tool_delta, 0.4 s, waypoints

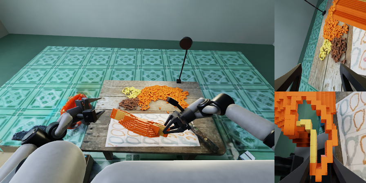R 110 526 286, -84 38 -38, -2 67 74, 27. L -168 469 378, 71 28 65, 19 81 -55, 58. Base. Camera 641, -1 71 70, 100 1 0

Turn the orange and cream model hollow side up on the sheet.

R500484502515515523480 L515505503499513525501 B500500500
